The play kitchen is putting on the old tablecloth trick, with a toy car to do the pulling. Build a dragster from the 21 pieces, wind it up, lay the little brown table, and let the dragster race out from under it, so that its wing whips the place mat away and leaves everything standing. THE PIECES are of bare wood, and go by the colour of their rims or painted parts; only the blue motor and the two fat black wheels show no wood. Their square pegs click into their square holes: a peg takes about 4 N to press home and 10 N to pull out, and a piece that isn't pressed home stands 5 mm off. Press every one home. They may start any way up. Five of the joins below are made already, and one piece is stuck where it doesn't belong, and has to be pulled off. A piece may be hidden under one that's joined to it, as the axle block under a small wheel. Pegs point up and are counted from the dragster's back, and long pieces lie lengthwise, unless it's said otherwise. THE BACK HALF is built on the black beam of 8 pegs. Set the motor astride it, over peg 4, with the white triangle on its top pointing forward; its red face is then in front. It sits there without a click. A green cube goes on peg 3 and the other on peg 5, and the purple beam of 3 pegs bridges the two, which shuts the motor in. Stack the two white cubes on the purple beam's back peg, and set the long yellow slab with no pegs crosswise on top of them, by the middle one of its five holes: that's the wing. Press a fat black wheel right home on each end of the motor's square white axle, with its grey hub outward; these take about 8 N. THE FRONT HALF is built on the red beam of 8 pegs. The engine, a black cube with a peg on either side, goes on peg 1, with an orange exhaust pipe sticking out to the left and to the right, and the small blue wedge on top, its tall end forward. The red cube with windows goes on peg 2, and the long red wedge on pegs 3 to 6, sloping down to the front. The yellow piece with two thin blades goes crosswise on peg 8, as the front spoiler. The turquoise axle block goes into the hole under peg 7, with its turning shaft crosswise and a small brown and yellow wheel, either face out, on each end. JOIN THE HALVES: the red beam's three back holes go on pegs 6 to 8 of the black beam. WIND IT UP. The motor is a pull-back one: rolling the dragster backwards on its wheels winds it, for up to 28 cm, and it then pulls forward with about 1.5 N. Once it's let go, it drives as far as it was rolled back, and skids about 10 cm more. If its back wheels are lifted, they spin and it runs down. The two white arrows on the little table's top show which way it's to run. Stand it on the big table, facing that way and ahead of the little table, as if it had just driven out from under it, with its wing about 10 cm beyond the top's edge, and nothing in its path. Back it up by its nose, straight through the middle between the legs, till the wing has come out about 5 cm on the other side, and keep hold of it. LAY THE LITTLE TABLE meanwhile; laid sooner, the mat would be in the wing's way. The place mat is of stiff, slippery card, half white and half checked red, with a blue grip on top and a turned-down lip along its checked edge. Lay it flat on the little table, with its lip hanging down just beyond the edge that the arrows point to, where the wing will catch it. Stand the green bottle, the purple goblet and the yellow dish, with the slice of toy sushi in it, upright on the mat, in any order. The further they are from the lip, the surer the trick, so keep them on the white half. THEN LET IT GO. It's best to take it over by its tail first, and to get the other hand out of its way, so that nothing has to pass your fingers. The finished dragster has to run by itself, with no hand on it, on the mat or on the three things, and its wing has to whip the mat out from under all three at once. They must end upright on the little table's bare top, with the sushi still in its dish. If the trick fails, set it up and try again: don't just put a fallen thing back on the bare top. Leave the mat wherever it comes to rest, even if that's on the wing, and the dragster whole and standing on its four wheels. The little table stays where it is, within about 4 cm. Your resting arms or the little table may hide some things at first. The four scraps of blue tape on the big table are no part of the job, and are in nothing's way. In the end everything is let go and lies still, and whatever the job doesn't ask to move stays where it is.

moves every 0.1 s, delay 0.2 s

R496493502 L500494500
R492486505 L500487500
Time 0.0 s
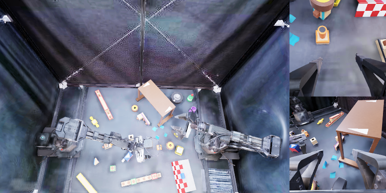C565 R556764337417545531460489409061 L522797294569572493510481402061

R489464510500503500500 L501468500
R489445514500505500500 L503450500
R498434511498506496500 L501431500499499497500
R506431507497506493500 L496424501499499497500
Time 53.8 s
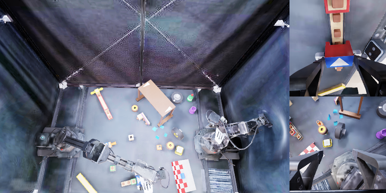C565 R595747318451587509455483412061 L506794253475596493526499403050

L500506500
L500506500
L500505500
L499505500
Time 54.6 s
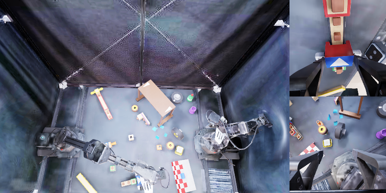C565 R595747318451587509455483412061 L506797253474596493526500403050

L498504501
L499503500
hold
hold
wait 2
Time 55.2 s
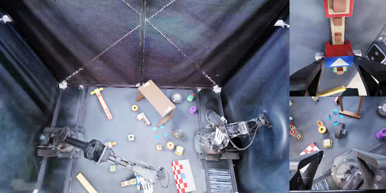C565 R595747318451587509455483412061 L506798253473596493526500403050

hold
L501501500
L500503500
L500504500
L499506500
L500508500
L500509501
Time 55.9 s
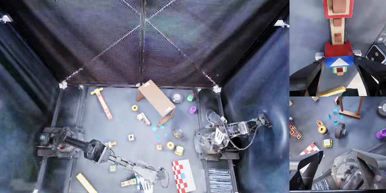C565 R595747318451587509455483412061 L506798253474596493526500403050

L499510501
L498510502501500502490
L500500500500500500490
hold
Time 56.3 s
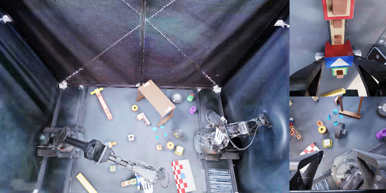C565 R595747318451587509455483412061 L506800253474596493526500403050

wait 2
L500500500500500500514
L500500500500500500513
L500500500500500500509
hold
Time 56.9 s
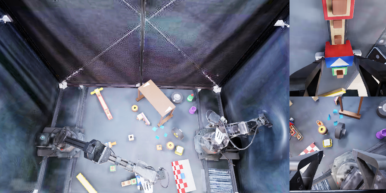C565 R595747318451587509455483412061 L506800253474596493526500403055

L501495500
L503490501
L504482501
L505478502
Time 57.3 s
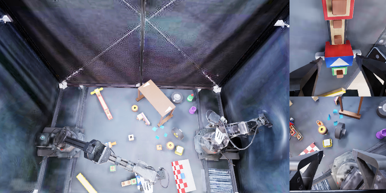C565 R595747318451587509455483412061 L507799253474596493526500403060

L501478501500500498500
L495481501501500497500
L488482501501501495500
L483478502500501493500
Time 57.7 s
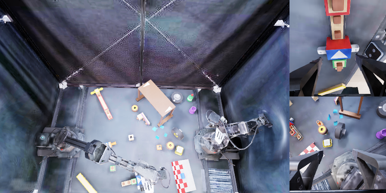C565 R595747318451587509455483412061 L507795254474596494525501403060

L476480502500502492500
L471483502500503492500
L466487505501504492500
L464490507501504492500
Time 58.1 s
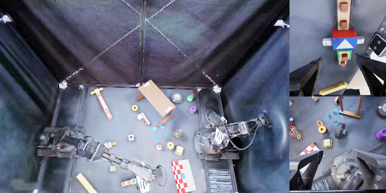C565 R595747318451587509455483412061 L501791256479598495526500403060

L461493510501505493500
L458496512500505493500
L455500515501505493500
L453502517501505493500
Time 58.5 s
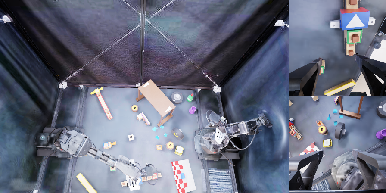C565 R595747318451587509455483412061 L489789259487599497522500402060

L452507518501506494500
L452510519500506494500
L461513515500505495500
L471514511501504497500
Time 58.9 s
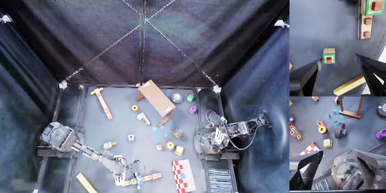C565 R595747318451587509455483412061 L473790265495600498517499401060

L483511505501503499500
L490507502
L496504500
L497503500
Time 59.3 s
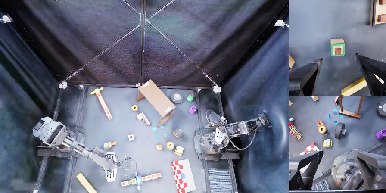C565 R595747318451587509455483412061 L464793269498600498514498401060

L497502499
L497502499
L497502499
hold
hold
